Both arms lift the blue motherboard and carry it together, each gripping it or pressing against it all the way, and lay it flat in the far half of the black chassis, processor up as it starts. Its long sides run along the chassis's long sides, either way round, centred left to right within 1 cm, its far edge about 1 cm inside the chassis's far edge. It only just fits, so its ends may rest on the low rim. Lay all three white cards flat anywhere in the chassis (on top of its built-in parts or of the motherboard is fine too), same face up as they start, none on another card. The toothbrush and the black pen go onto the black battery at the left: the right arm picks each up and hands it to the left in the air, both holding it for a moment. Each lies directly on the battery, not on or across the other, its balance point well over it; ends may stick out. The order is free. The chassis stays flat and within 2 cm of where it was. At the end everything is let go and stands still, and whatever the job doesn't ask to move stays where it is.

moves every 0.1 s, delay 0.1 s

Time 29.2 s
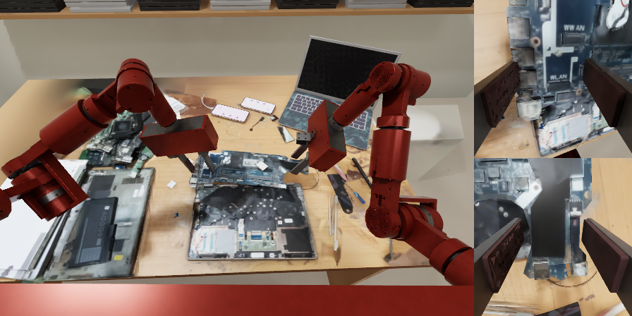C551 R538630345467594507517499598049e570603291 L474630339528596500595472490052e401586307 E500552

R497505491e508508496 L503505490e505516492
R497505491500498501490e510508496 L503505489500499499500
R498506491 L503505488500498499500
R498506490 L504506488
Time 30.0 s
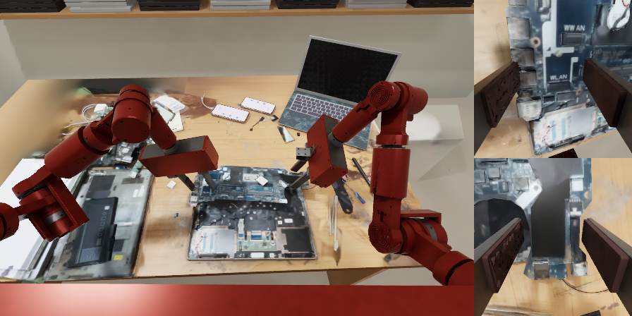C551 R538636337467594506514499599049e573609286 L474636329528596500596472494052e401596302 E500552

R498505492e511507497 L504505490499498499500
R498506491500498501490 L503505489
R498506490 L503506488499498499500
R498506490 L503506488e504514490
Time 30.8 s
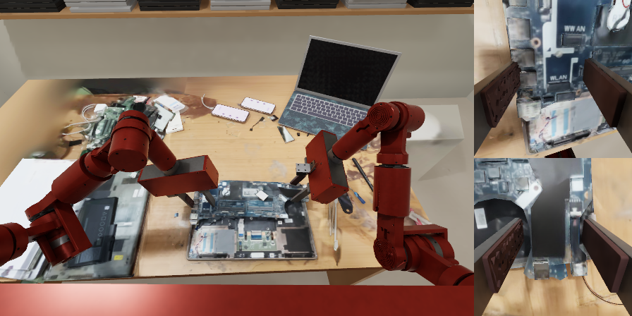C551 R538642329467594504510499599049e576616280 L474642319528596500596472498052e403606295 E500552

R497508499e509503498 L503508499
R498506500 L503506500e504508492
R498505499 L503504500e506508492
R499502499 L497502499
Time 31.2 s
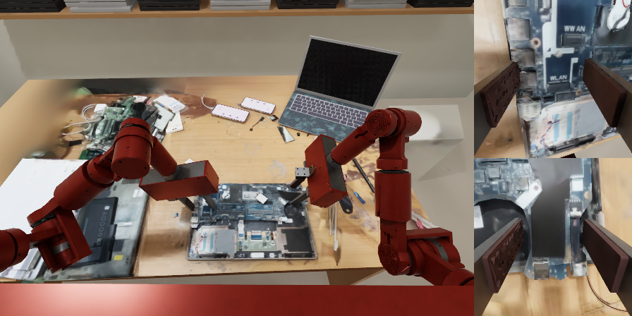C551 R538645329467594505510498600049e578617279 L474645318528596501596472498052e403608293 E500552

R500500500 L491499499
R501499500 L489499499
R501499500500499500514 L493500500
R500500500500500500514
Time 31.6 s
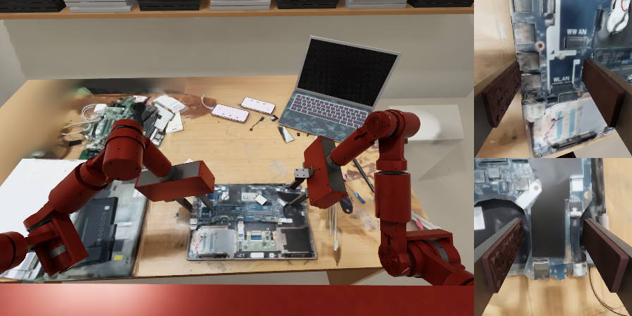C551 R537645328466594504509499600051e578618278 L472645318530595501595470498051e401610292 E500552

R500500500500500500509
hold
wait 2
R500490500 L500490500
R500479500 L501480500
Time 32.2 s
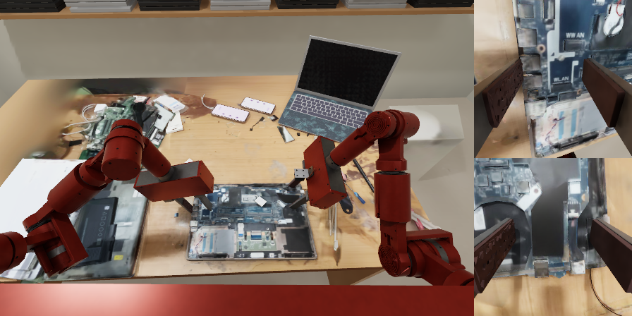C551 R537645328466594503508500600063e578617279 L472644318530595500595470499051e401609292 E500552

R511473503500508500463 L495473520504506502488e506481516
R521471505500516501463 L488471539509512504488e501470524
R524471506500518501480e512492511 L487469545511512505500
R525471506500518501495e513491513 L487469544511512505500
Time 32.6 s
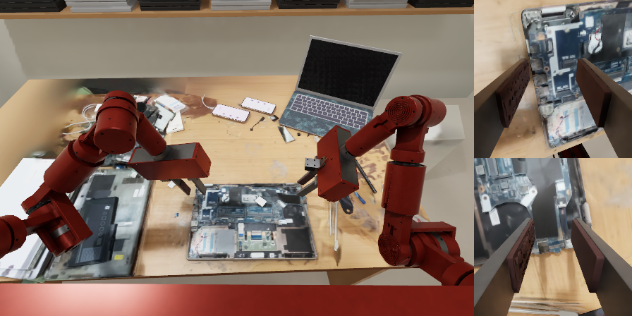C551 R542634329466594508524500597030e579614283 L469633328526596505595475485040e402600299 E500552

R526471506501517501500 L487469544512512503500
R525470506501517501500 L487469545512512503500
R524470507501518501500 L487470545511512503500
R524470507501518501500 L487469545511511502500
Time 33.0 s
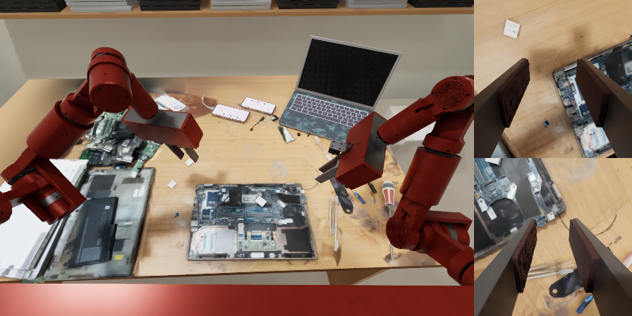C551 R552623331467593517546500589027e582610288 L464622345523596516592483465039e400588307 E500552

R514483503501510501500 L493482525507505500500
R503496501 L499495505
hold
hold
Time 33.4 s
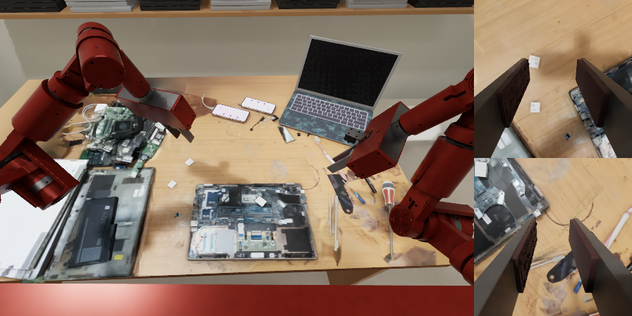C551 R558614333469592524560499580027e583606292 L461613357524594524589489455039e397581309 E500552

hold
L499508503500502501500e499502499
L499527510502507502500e495510496
L497546515504512503500e490519492
L494557516505514505500e489523489
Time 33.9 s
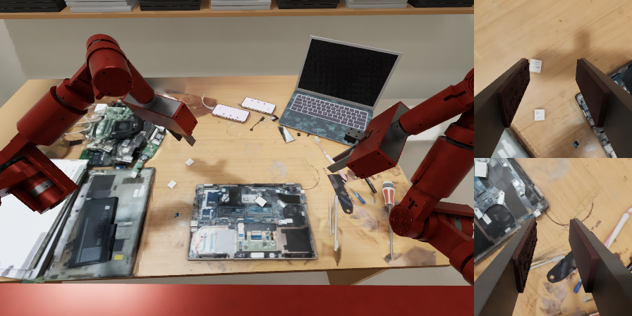C551 R558614333469592524560499580026e583606292 L461621360524594524585491447039e395583308 E500552

L492554513505513505500e490521489
L493536507504509503500e492514492
L497514502502503501500e497505497
L500503500
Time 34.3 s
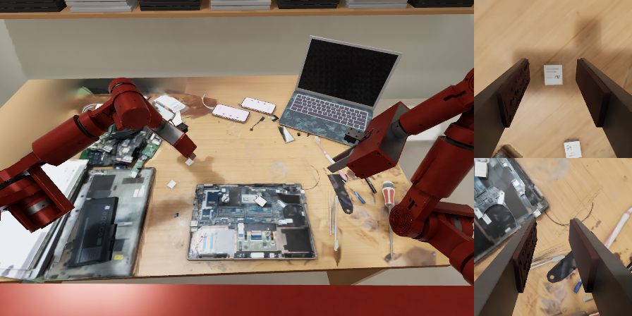C551 R558614333469592524560499580026e584606292 L458640364523594526576500435039e392591304 E500552

hold
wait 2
R503501502500501499500e503500500
R509502509502504499500e511502499
R518504517505509498500e521505497
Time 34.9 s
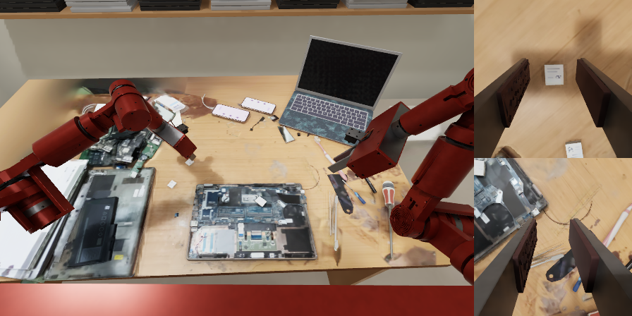C551 R559615334470592525562498579026e586606292 L458641364523594526576500434039e391591304 E500552

R526506523507512497500e531507495
R532507526509514496500e539508492
R535508527510516497500e545508488
R537509524510516498500e551507484
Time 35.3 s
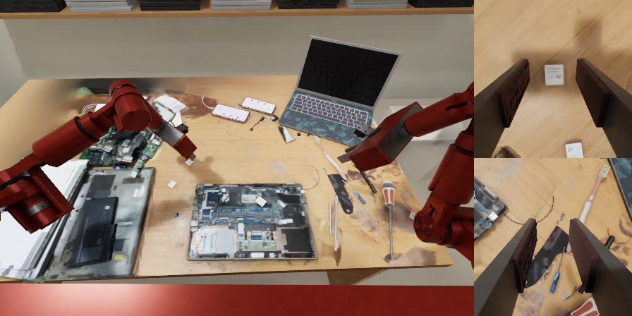C551 R571618344480589540576488564026e599609289 L458641364523594526576500434039e391591304 E500552

R536511520509515499500e555504480
R534514514508514501500e556501475
R531516507507512503500e555499471
R528519501505511505500e553495468
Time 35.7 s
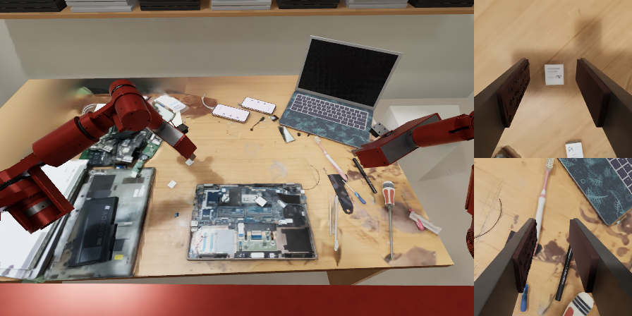C551 R585623352490583555588482543026e622610280 L458641364523594526576500434039e391591304 E500552

R525523494502511506500e550491467
R522524488500510507500e545487468
R519523485498509507500e539486469
R516522483497508507500e532486473
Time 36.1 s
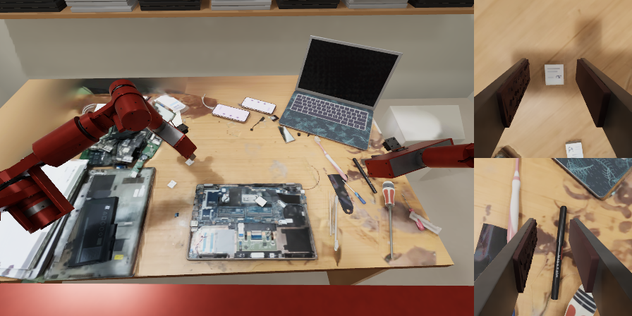C551 R595632349491580559596490527026e642607266 L458641364523594526575500434039e391591304 E500552

R513518484497507507500e525488475
R510513487498506505500e518490482
R506507492499503502500e510493490
R503503497e503498496
